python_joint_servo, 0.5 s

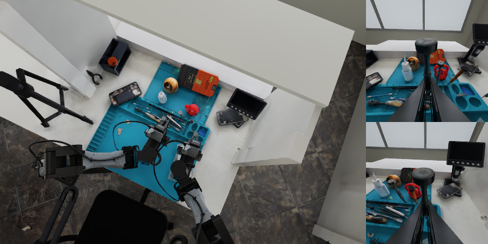R joints 52 112 49 46 45 11, 381 -106 126, 97 9 -21, 10 -99 2, 10. L joints -59 124 67 42 -55 -16, 385 31 126, 99 -4 -16, -4 -100 5, 10. Camera 236 -111 1098, 18 8 -98, 42 -91 0
right.servo_j([0.913, 1.954, 0.849, 0.802, 0.792, 0.193])
right.gripper.move(0.010)
left.servo_j([-1.028, 2.172, 1.167, 0.731, -0.965, -0.279])
left.gripper.move(0.010)

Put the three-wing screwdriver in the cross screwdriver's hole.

right.servo_j([0.998, 2.155, 1.183, 0.640, 0.937, 0.275])
right.gripper.move(0.000)
left.servo_j([-0.937, 1.922, 0.786, 0.891, -0.811, -0.197])
left.gripper.move(0.000)
